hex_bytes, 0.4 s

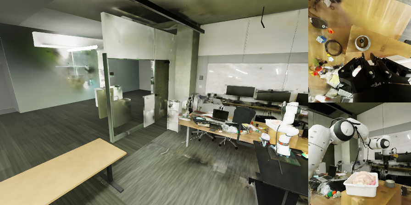R 2441 983 2368, 0 100 2, -38 2 -92, 30. Camera 1383, 0 26 96, 100 0 0

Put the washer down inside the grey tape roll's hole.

8008057FD7F580A7F4A7F
